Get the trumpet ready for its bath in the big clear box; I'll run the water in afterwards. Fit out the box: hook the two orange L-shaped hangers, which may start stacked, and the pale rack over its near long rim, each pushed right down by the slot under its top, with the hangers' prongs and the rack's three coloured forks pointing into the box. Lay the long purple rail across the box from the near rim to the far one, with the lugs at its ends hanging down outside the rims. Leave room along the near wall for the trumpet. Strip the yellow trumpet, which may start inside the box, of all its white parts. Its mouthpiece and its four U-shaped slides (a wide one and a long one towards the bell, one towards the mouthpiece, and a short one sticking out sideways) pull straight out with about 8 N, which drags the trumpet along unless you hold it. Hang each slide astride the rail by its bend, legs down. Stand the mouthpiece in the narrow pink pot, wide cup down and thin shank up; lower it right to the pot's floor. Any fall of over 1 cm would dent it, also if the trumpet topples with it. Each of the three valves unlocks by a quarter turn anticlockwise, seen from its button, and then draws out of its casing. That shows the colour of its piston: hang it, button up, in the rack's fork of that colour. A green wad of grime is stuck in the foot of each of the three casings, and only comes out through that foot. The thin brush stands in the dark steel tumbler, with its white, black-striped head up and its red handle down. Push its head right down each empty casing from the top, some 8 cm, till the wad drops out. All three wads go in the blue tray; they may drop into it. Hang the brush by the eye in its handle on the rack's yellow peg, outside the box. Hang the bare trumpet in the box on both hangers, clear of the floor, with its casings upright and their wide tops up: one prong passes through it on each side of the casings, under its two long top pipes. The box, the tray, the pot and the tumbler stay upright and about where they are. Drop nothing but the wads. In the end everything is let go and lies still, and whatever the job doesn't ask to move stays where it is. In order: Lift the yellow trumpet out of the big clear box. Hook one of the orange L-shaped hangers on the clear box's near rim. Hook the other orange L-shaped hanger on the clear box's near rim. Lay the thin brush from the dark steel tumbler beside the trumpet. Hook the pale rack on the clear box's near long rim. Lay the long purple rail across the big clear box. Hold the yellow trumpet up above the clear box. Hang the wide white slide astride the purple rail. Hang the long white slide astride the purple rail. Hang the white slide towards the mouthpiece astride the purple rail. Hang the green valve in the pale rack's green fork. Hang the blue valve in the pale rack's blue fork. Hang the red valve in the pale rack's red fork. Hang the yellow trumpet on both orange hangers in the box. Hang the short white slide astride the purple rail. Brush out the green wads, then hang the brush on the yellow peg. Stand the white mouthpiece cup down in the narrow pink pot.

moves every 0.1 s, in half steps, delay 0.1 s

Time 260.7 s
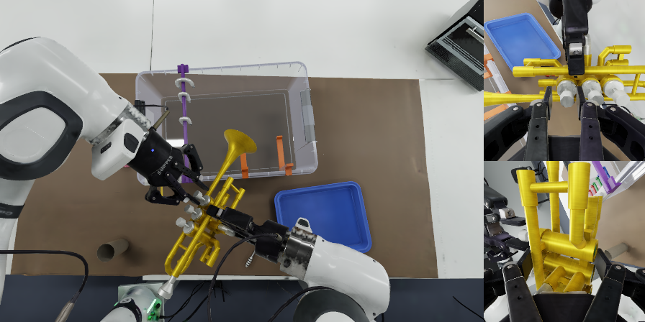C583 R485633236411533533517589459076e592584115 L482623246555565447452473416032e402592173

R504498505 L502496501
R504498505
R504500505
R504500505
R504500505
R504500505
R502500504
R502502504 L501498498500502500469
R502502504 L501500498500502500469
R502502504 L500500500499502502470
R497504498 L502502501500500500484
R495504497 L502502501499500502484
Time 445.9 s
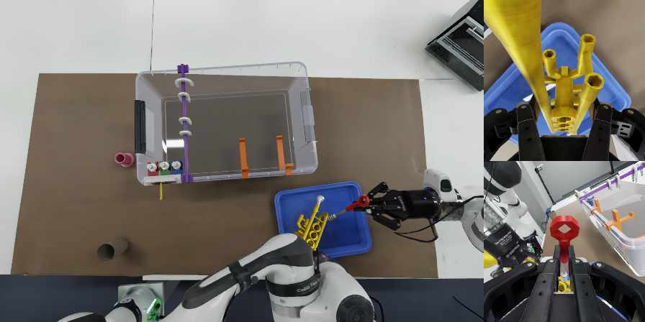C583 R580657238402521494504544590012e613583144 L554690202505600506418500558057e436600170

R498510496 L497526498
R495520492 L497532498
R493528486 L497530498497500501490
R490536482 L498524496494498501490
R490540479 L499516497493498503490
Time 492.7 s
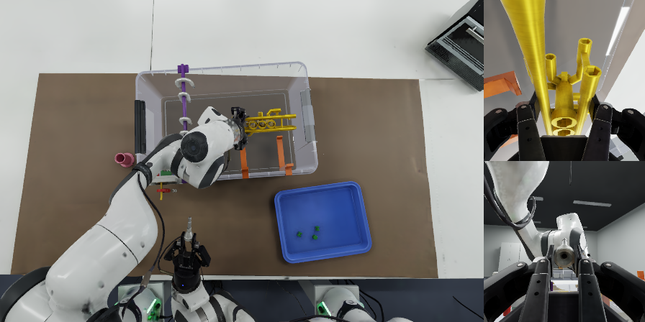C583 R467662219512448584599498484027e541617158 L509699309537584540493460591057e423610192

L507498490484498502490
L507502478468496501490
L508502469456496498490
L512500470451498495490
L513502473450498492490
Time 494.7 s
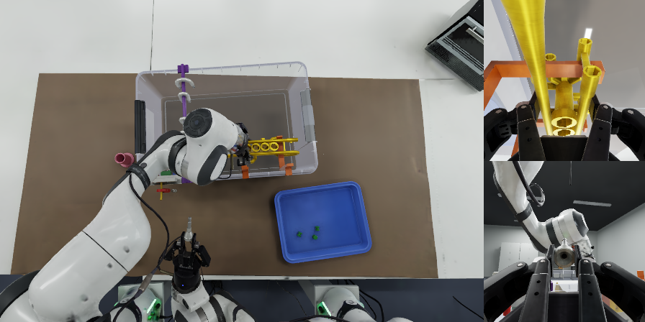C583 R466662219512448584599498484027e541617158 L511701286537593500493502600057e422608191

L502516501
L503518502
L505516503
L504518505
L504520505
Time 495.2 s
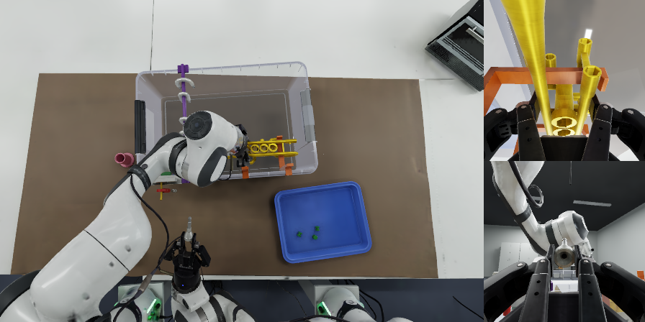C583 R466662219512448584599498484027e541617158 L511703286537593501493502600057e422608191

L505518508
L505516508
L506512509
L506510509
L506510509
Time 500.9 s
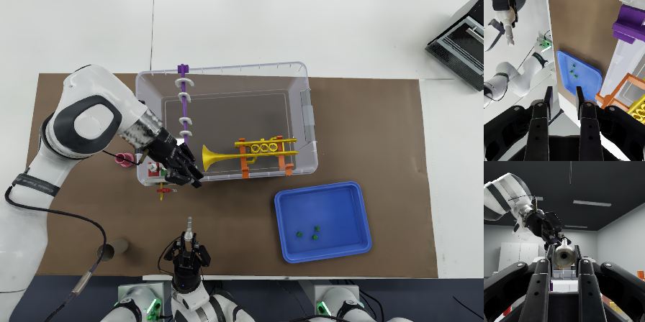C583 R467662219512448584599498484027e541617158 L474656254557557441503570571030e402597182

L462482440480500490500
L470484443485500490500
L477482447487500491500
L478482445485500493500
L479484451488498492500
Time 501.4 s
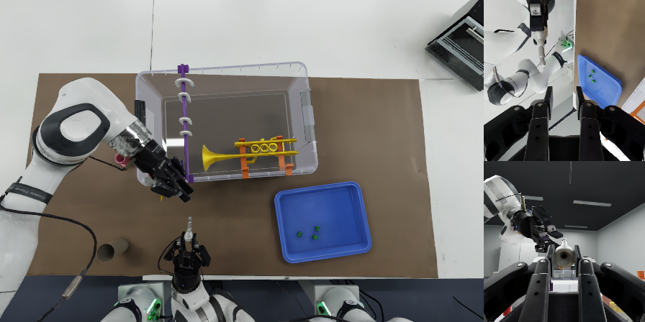C583 R467662219512448584599498484027e541617158 L468655244559545433507580560030e399596180

L480486456490498493500
L483486460492498495500
L485486464492498495500
L486486467494498494500
L486486467494498494500
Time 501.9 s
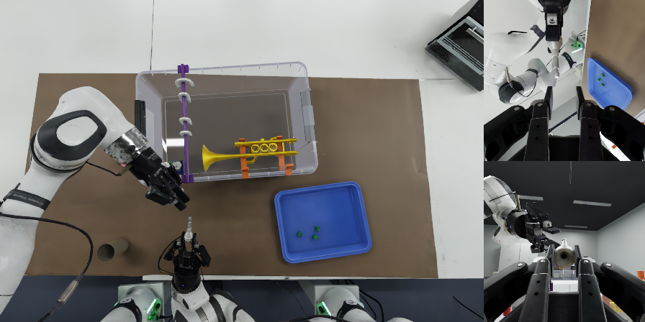C583 R467662219512448584599498484027e541617158 L466654239560538430509584553030e398595178

L486488470494498494500
L487488475
L490490482
L493490486
L493488486
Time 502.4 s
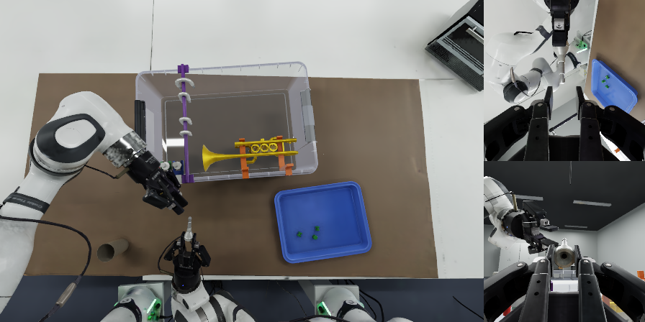C583 R467662219512448584599498484027e541617158 L465653237561535429510586551030e398594177

L493488486
L494490487
L497494491
L500496493
L502500497
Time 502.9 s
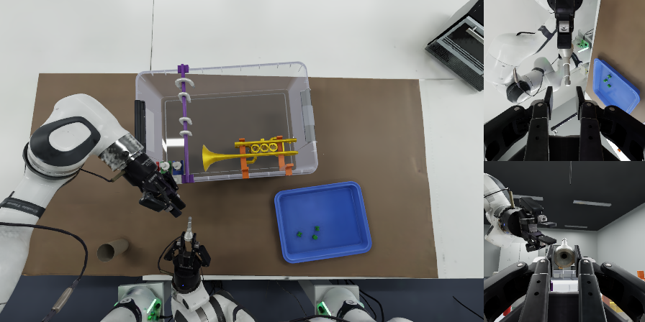C583 R467662219512448584599498484027e541617158 L463652235562535429510585551030e398593175

L504502500
L502502504
L503502507
L500502507
L500502507
L501502506
L503502507
L503502507
L503502507
L503502507
L501502506
L501502506
L501502506
L501502506
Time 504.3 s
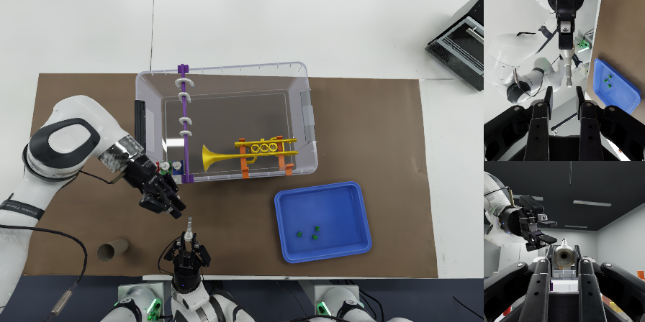C583 R467662219512448584599498484027e541617158 L464652234562535430510585551030e398592174

hold
hold
hold
hold
hold
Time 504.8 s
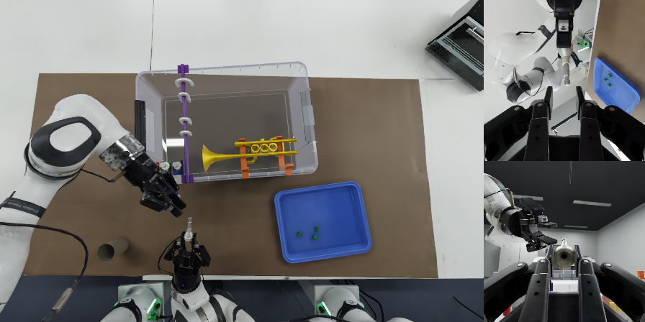C583 R467662219512448584599498484027e541617158 L464652235562535430511585551030e398593175

hold
L509504487498502503500
L516510479
L521514475495502504500
L519516474495500504500
L518518476495500504500
L517516478497498505500
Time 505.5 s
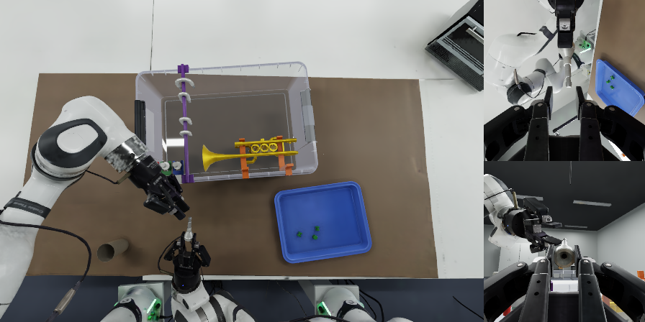C583 R467662219512448584599498484027e541617158 L466653233560534428512586550030e398593175

L517514478
L517512478
L516510475
L512508477
L509506479
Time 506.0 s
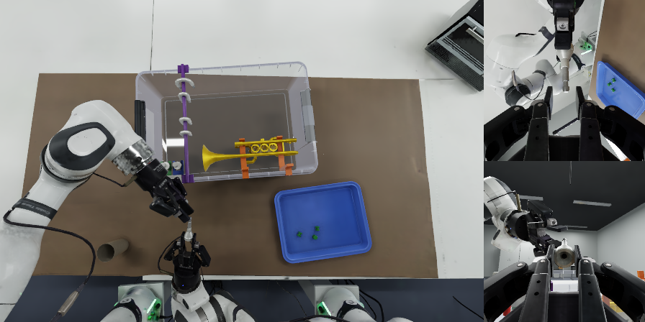C583 R467662219512448584599498484027e541617158 L468655231560533427512586549030e399593175

L506504483500496504500
L504502483501496503500
L503500485501496503500
L503500485501496503500
L501500487502496504500
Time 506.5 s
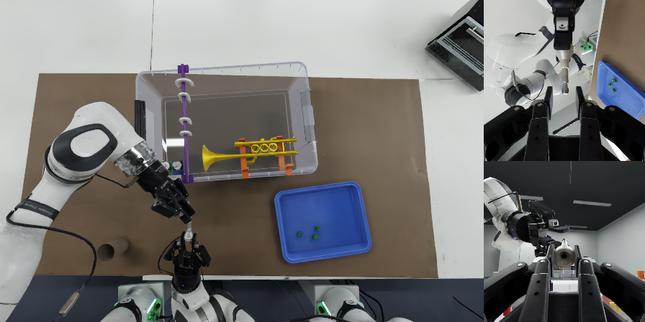C583 R467662219512448584599498484027e541617158 L469655231560532427512587548030e399593175

L500500488
L500498493
L498498496
hold
hold
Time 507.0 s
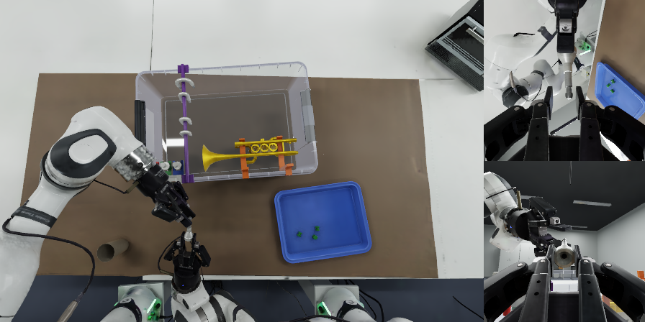C583 R467662219512448584599498484027e541617158 L469655228560535428510586550030e400591172

L500502504
L502502504
L502502504
L502502504
L502502504
L502502504
L502502504
L500502504
L500502504
L500500504
L500500504
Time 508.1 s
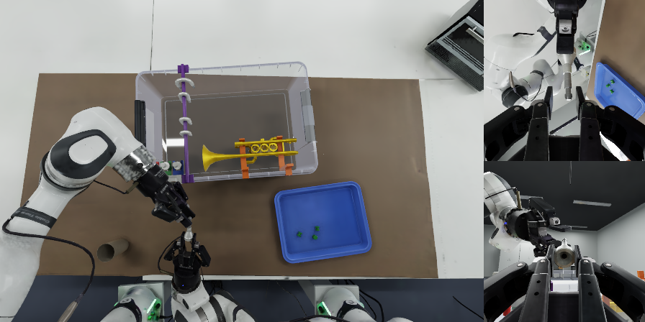C583 R467662219512448584599498484027e541617158 L469656228561534428510586550030e400591171

L501498503
L501496503
L501496503
L499496502500500500470
L500498500500500500470
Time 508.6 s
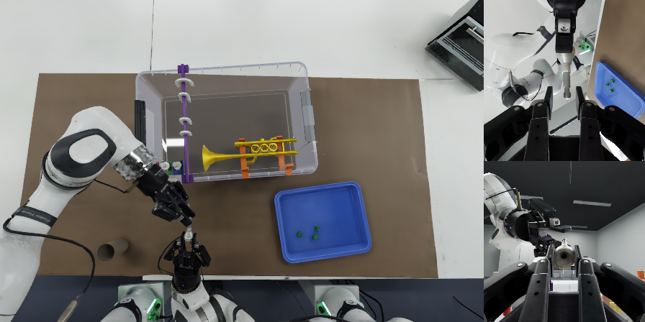C583 R467662219512448584599498484027e541617158 L469656229561534428510586550030e400591172

L500500500498500499471
L499500497497500501487
L499498497497500501493
L499498497497502501493
L499498497497502501493
L499498497
L499498497
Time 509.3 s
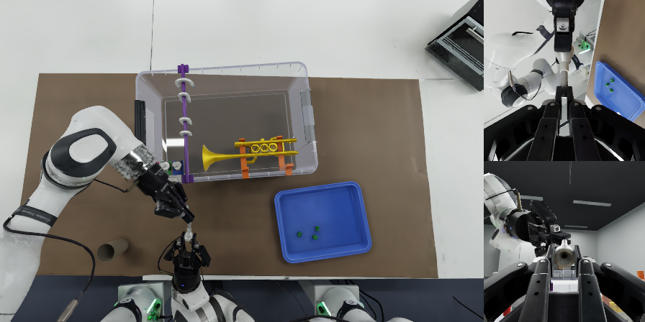C583 R467662219512448585599498484027e541617158 L469656229561534429510586550008e400591172

L499498497
L499498497
L499498497
L499498497
L499498497
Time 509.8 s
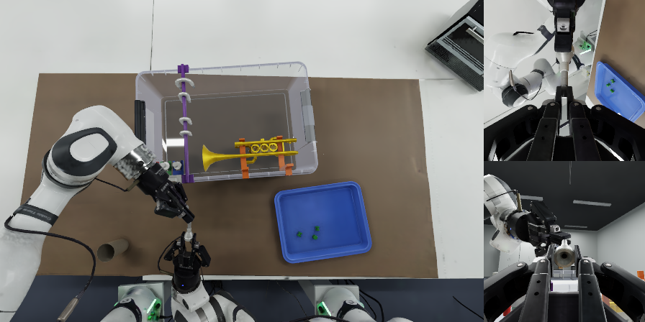C583 R467662219512448584599498484027e541617158 L470656229561534428510587549008e399592173

L499498497
L498498496
L498498496
L498498496
L498498496
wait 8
R499502502501500498518
R499502502501500498518
R499502502501500498518
R499502502501500498514
L500508507504496500493
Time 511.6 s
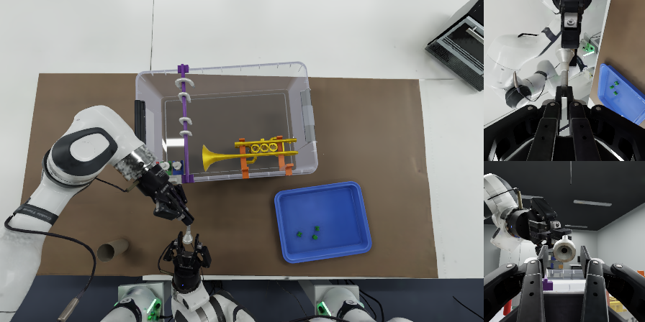C583 R467662219512448585599497484044e541617158 L469654228559532426511587547008e400592173

L499510509504496500493
R498496499 L499510509504496500493
R498496499 L499510509504496500493
R498496499 L498508506
R498496499 L498506503
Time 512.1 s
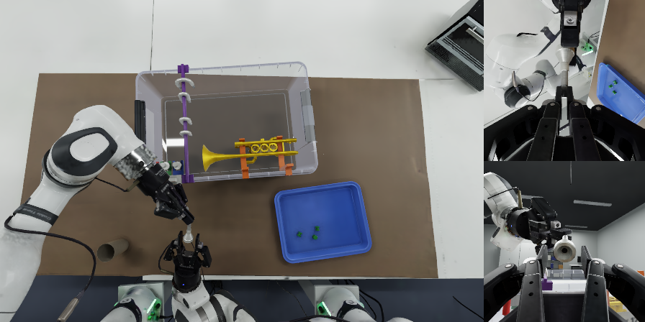C583 R467662219512448585599497484045e541617158 L470655229560533427511587548008e400592173

R498496499 L497504501
R498496499 L498504499
R497510479 L499504497
R494522461 L500502496
R492534442 L500502496
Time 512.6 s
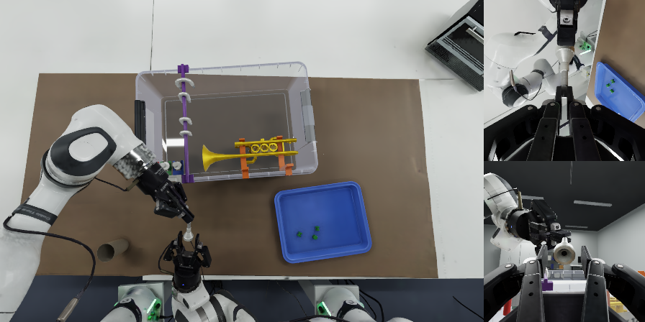C583 R466662219512448584599497485045e541617158 L469655229560534428510587549008e399592173

R491542430
R495536445
R502524468
R505514489497506505500 L471494508508500498493
R508506503496506507500 L444490516516500498493
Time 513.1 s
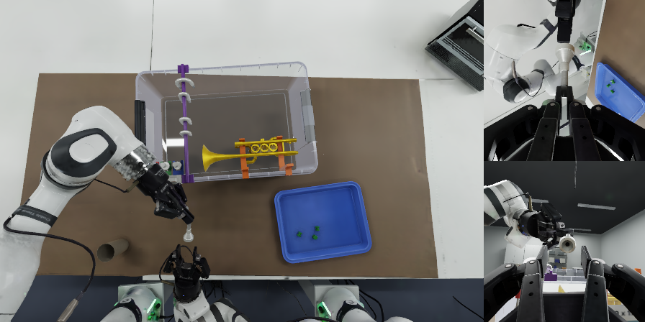C583 R464667209508446584599495487045e537620155 L469655229560534428510586549008e399591172

R508504503496506507500 L418484523521500497493
R508506503496506507500 L407478526524500496493
R509508501497506505500 L403474525524502496493
R507508500497504505500 L406474525522504495493
R503508499 L409476527522504495493
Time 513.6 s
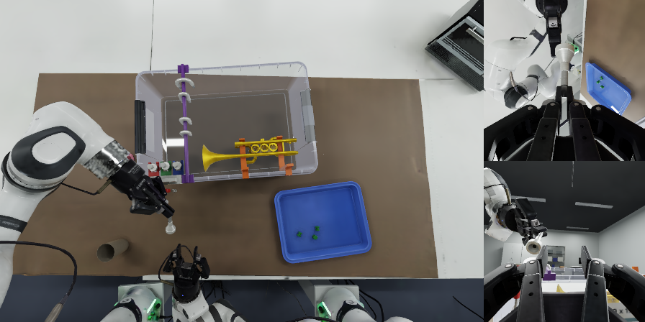C583 R465667210511447584599496485045e537621155 L454654234562544435511578562008e397589168

R503506499 L410480532523506494493
L411482535523506494493
L411486538523506494493
L412490541525506495493
L414492542525506495493
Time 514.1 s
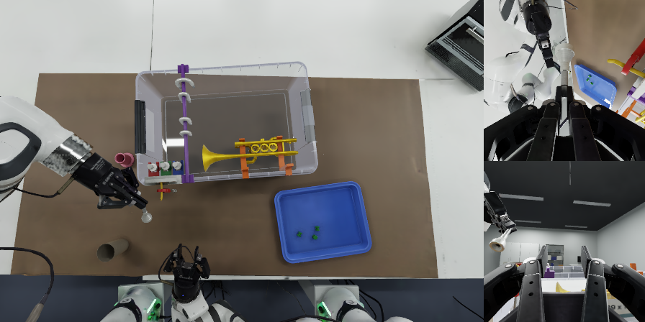C583 R465668209512448584599498484045e537621156 L437653240563553443513565575008e395588165

L416500546525506495493
L417508551527504496493
L420516558528504494493
L424526563528504494493
L427534565528504494493
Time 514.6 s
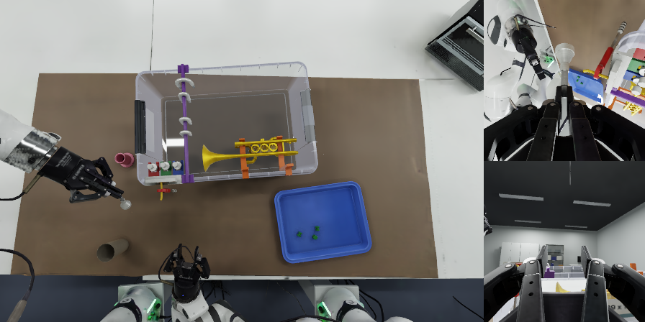C583 R465668209512448584599498484045e537622156 L421654247564561453516549586008e392589165

L430542569526504493493
L435550572523504494493
L438558574523504494493
L440562575523504494493
L445568574522506492493
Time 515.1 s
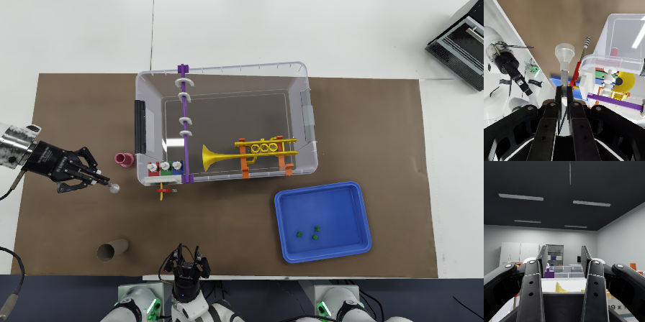C583 R465668210512448584599498484045e537621156 L407663258566568467517529594008e388590167

L449570572520504494493
L452572571520504494493
L456578572520504494493
L460580569519504493493
L465578565516504494493
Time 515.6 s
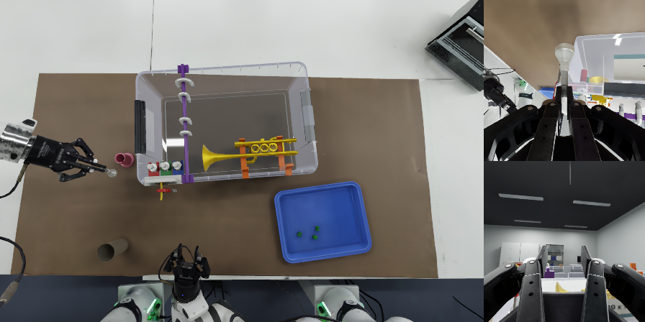C583 R465668210512448584599498484045e537621156 L398674267566571476519514597008e385593172

L477560554510504495493
L483552549509502494493
L488544545508502495493
L489542543506502494493
L493538541504500493493
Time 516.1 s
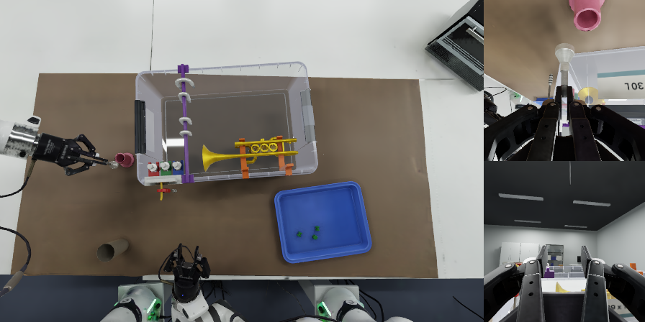C583 R465668210512448584599498484045e537621156 L393684273567572482521505598008e382596176

L495536537504500493493
L496532536504500493493
L497528534503500492493
L500524533503500492493
L500524533503498492493
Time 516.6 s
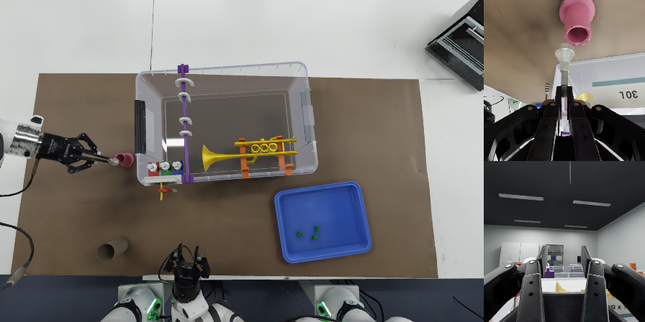C583 R465668210512448584599498484045e537621156 L391689275566573484522502598008e380597178

L502524534503498492493
L504518531500498493493
L506514528498498492493
L506510528498498492493
L507508526498498492493
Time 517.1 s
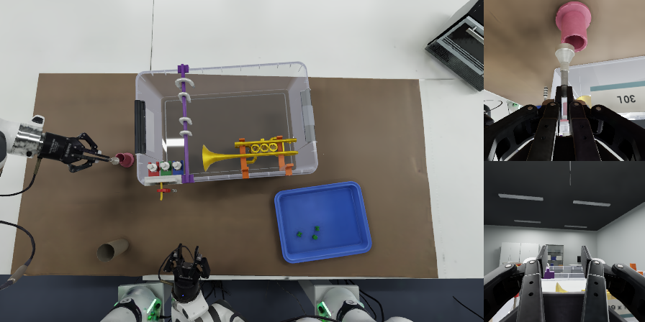C583 R465668210512448584599498484045e537621156 L390691276566573485522500598008e380598179

L507508526498498492493
L507508526498498492493
L506508523498498492493
L506506516499500494493
L506502509
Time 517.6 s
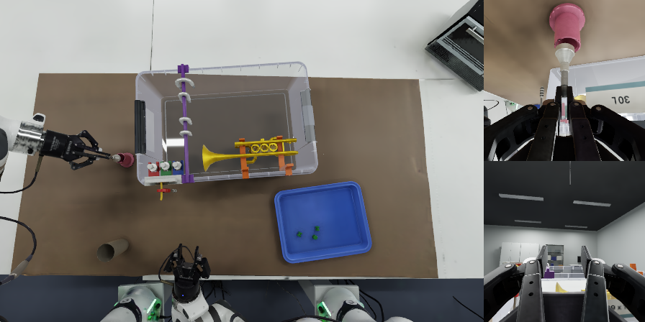C583 R465668210512448584599498484045e537621156 L390692279568572486521499598008e379600181

L507496500
L507492497
L506492494
L503494495
L502496494
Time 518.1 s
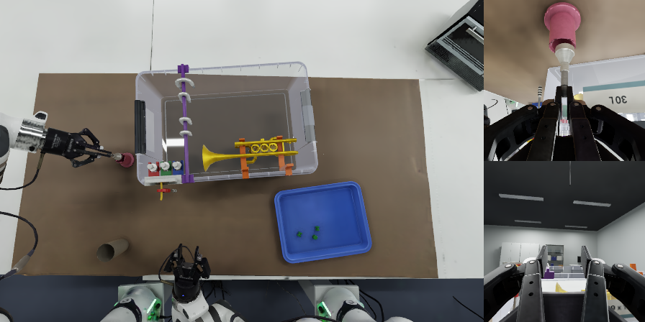C583 R465668210512448584599498484045e537621156 L391693280569571485521499598008e378601183

L502498494
L502498494
L502498494
L500498493
L500498493
L500498493
L500500493
L499502494
L498502496
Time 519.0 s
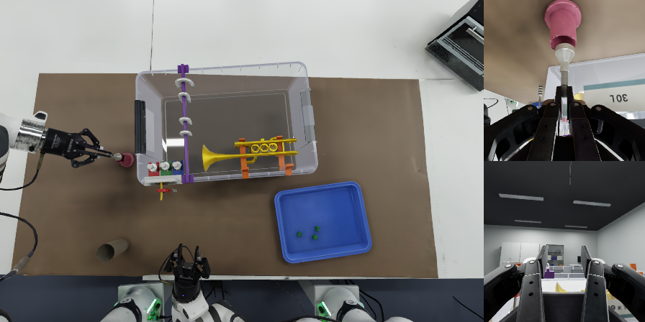C583 R465668210512448584599498484045e537621156 L392692280569571485522499598008e378601183

hold
L497502501
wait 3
L497504505498500496493
L496506507497500493493
L496510507498500492493
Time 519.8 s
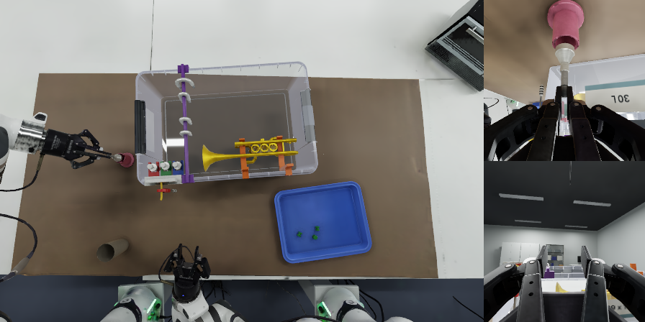C583 R465668210512448584599498484045e537621156 L391692279569571485521500598008e378601182

L497512508498500492493
L499512509498502492493
L502510508498502492493
L502508508500502493493
L501506510500502493493
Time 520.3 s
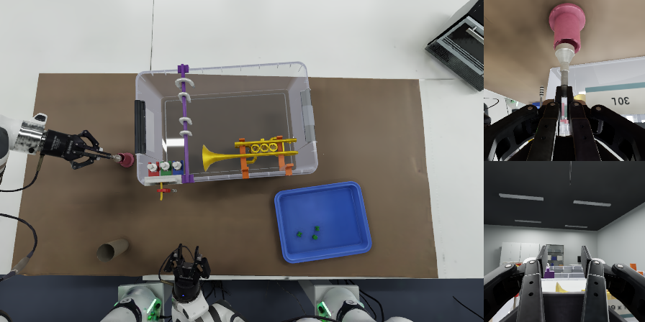C583 R465668210512448584599498484045e537621156 L391693279569571485521501598008e378601183

L501504510500502493493
L501504510500502493493
L498502511
L496500509
L497498505
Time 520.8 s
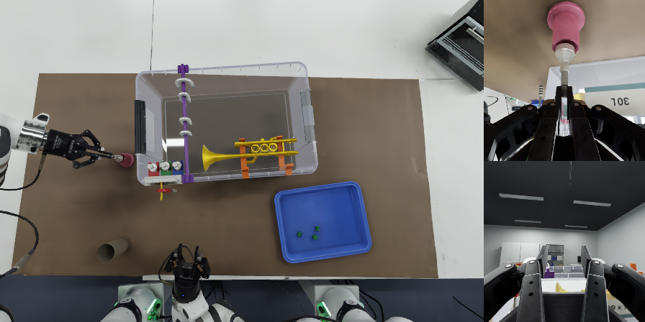C583 R465668210512448584599498484045e537621156 L391694280571569484521501598008e377602184

L499498502
L500496500
hold
hold
hold
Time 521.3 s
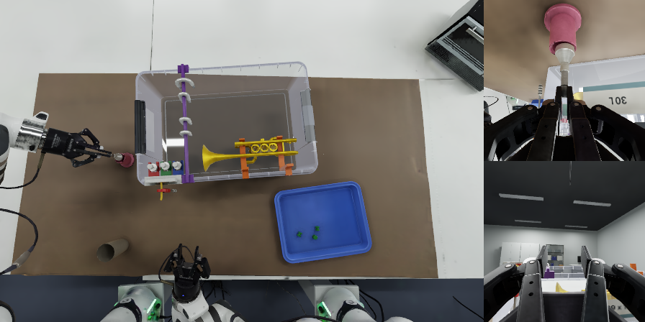C583 R465668210512448584599498484045e537621156 L391694280572568484521500598008e376603185

hold
L500500496
L500502496
L500502496
L500502496
L500502496
L500502496
L500502496
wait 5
L498504499
L498510499
L498516499
L499514502
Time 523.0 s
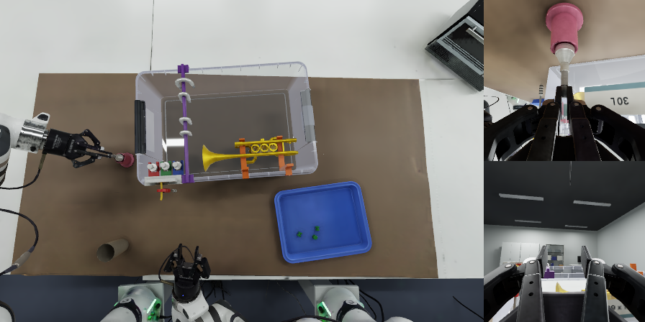C583 R465668210512448584599498484045e537621156 L391694280572568484522500598008e376603185

L498518503
L498520506
L498524506
L498522506
L498524506
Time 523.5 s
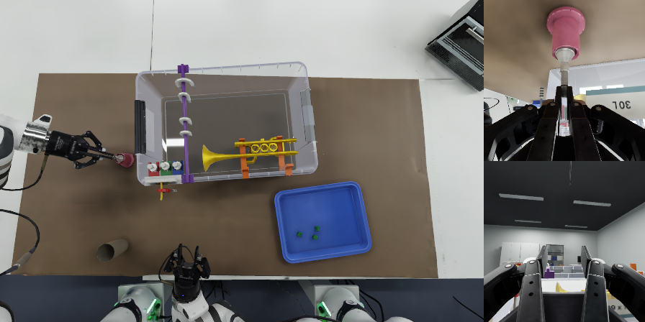C583 R465668210512448584599498484045e537621156 L391697279572568484522500598008e376603185

L497526508
L497528508
L499526509
L498528511
L498530511
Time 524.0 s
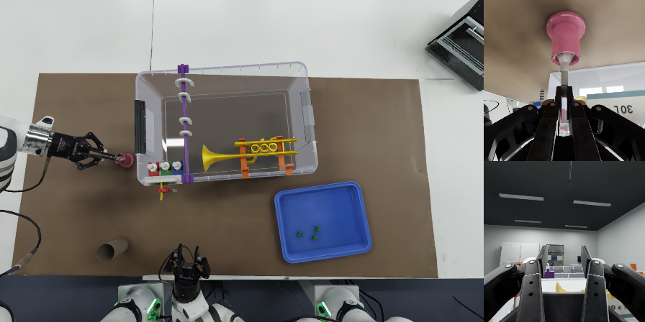C583 R465668210512448584599498484045e537621156 L391699279572568484522500598008e376603185

L498534511
L497530512
L499532513
L499532513
L499534513
